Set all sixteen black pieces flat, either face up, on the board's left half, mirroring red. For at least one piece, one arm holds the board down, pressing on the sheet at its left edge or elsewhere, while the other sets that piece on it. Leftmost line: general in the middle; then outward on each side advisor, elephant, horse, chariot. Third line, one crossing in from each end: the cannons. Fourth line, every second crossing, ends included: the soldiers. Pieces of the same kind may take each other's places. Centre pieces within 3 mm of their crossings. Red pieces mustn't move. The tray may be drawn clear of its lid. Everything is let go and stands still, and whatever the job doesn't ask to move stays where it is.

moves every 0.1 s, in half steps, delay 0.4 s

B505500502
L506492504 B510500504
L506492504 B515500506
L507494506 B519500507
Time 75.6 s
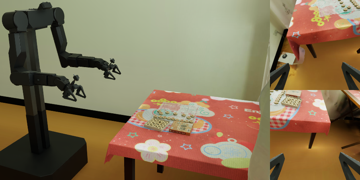C520 R419657645576552461463485408099e307636682 L467660769581554477464515408099e360636819

L507494506 B520499508
L506494504 B521499508
L505496502 B520499508
L503496503 B520499508
B520499507
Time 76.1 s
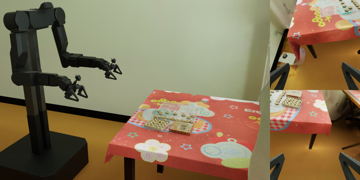C520 R423657645576552462464485408099e311636681 L470660770581554478465515408099e363636818

B520499507
B521499508
B521499508
B521499508
B521499508
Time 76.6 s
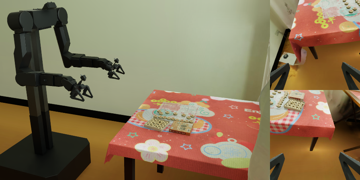C520 R431657645577552463466485407099e317636679 L475660771582554479466515407099e367636817

B520499507
B520500507
B520500507
B520500508
B521500508
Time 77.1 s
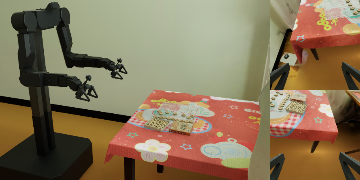C520 R439657645578552464467485407099e325636677 L481660772582554481468515406099e372636816

B521500508
B521500508
B521500508
B520500508
B520501508
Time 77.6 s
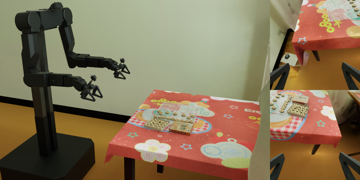C520 R447657645578552466469485406099e333636675 L487660773583554482470515406099e377636815

B520501508
B520501507
B520500507
B521500507
B521500508
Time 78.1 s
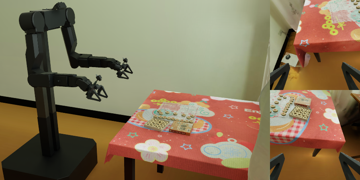C520 R455657646579552468471485405099e340636673 L492660774583554484472515405099e381636814

B521500508
B521501508
B521501508
B520501508
B520500508
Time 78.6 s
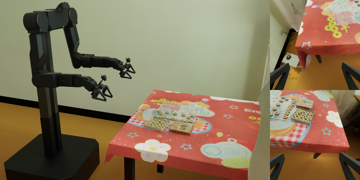C520 R463657646580552469473485405099e347636672 L497660775583554485474515405099e386636813

B520500507
B520500507
B521500508
B521500508
B521501508
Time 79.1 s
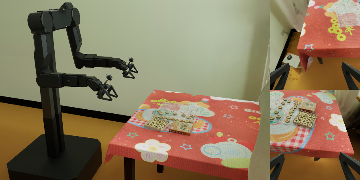C520 R471657648580552471475485404099e355636671 L503660777583554487476515404099e391636813

B521501508
B520501508
B520500508
B520500508
B520500507
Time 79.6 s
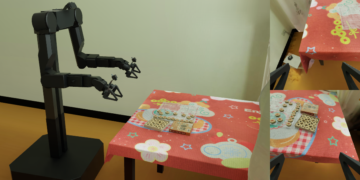C520 R480657649581552472477485404099e363636669 L509660779584553489478515404099e396636812

B521500507
B521500508
B521501508
B521501508
B520501508
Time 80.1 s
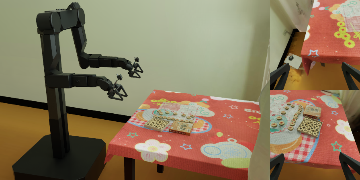C520 R487657650581552474478485404099e370636668 L513660780584553490479515403099e400636812

B520500508
B520500507
B520500507
B521500507
B521500508
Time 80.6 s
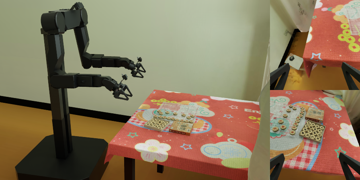C520 R495657651582552476481485403099e378636667 L519660782584553492481515403099e405636811

B521500508
B521500508
B521501508
B521501508
B520501508
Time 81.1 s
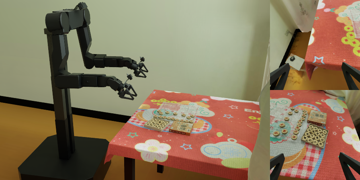C520 R502657652582552477482485403099e385636667 L524660784584553493483515403099e410636811

B520500508
B520500508
B520500507
B521500507
B521500507
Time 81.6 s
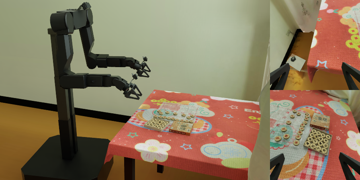C520 R510657654583552479484485402099e393636666 L530660786584553495485515402099e415636811

B521500508
B521500508
B521501508
B520501508
B520501508
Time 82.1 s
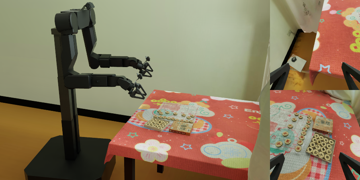C520 R518657656583552480486485402099e400636665 L535660788584553497487515402099e419636811

B520500508
B520500508
B521500508
B521500507
B521500507
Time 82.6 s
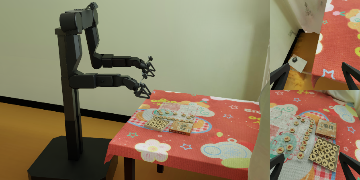C520 R526657658584552482488485402099e408636665 L540660790584553498489515402099e424636811

B521500508
B521500508
B521500508
B521500508
B520500507
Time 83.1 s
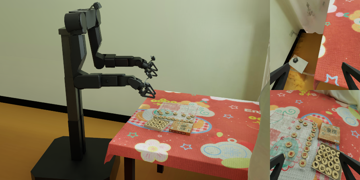C520 R534657660584552483490485402099e416636665 L545660793584553500491515402099e429636811

B520501507
B520501508
B520501508
B521500508
B521500508
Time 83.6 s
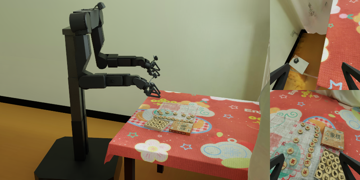C520 R542657662584552485492485401099e423636665 L550660795584553502493515401099e434636811

B521500508
B521500508
B521500507
B521500507
B521500507
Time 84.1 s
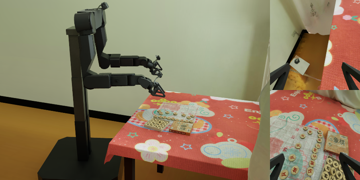C520 R549657665584552487494485401099e431636665 L555660798584553503494515401099e439636811

B520500508
B520500508
B520500508
B520500508
B521500508
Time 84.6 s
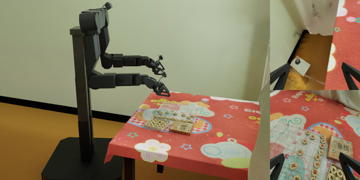C520 R558657667585552488496485401099e439636665 L561660800584553505497515401099e444636812

B521500508
B521500508
B521500507
B521500507
B520501508
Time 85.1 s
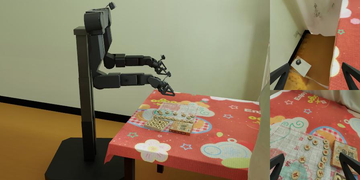C520 R564657670585552490498485401099e446636665 L565660803584553507498515401099e448636812

B520501508
B520501508
B521500508
B521500507
B521500507
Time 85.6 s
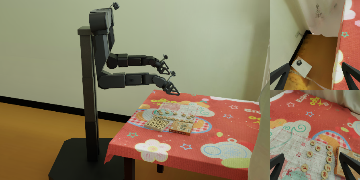C520 R572657672585552492499485401099e454636666 L571660806584553508500515401099e453636812

B521500508
B521500508
B521500508
B521500508
B521500508
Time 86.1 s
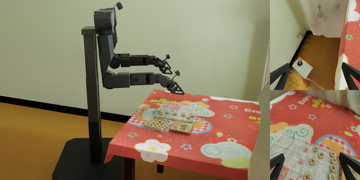C520 R579657676585552493501485401099e461636667 L575660809584553510502515401099e458636813

B520500507
B520500507
B520500508
B520500508
B521500508
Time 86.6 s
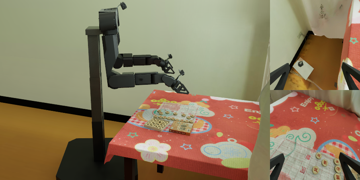C520 R588657679585552495504485401099e470636668 L581660812584553512504515401099e463636814

B521500508
B521500508
B521500507
B521500507
B521500508
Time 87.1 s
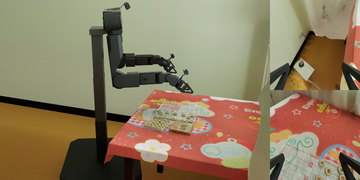C520 R595657682585552497505485401099e477636668 L585660815583553513506515401099e468636815

B521500508
B521500508
B520500508
B520500508
B520500508
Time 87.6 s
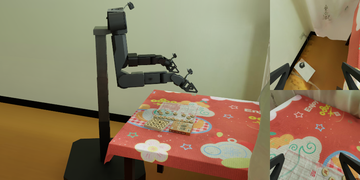C520 R601657685585552498507485401099e484636669 L590660818583553515508515401099e472636816

B520500508
B521500507
B521500507
B521500507
B516500505
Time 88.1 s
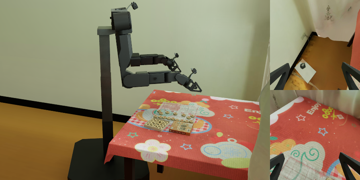C520 R609657689586552500509485402099e492636671 L595660822583553517510515402099e477636817

B511500504
B506500502
hold
hold
hold
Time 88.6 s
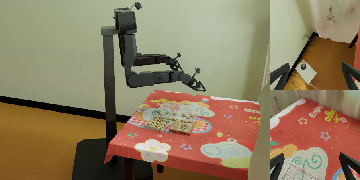C520 R615657692585552501511485402099e499636672 L599660824583553518512515402099e481636818

R485504492
R468506482
R429512467500500502494
R400522445500502504494
R378524430499504510492
R370522427500504514500
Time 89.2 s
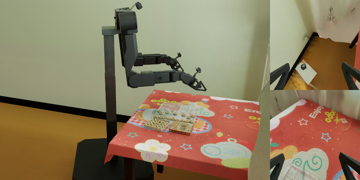C520 R615657693586551502511486402099e495635671 L599660825583553518512515402099e482636818

R370514429500506520494
R368514425499506526500
R371510432502508531494
R370512427502508534500
R372510430502508536493
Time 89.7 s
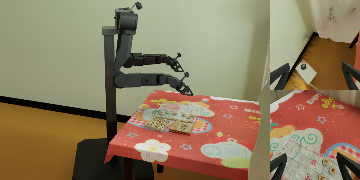C520 R590663681581559502510488401089e475633664 L599660825583553518512515402099e482636818

R370512427499508540500
R378512430501510538494
R381514435501510538500
R395520439500508536494
R408522444500506534500
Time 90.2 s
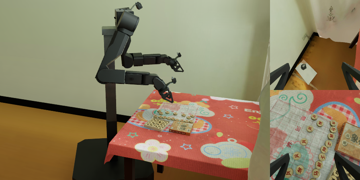C520 R557668666558581500506495400080e452622655 L599660825583553518512515402099e482636818

R437532458500506530494
R458542467501506528500
R476542479502506520494
R492534485500504514500
R503518494501502506500
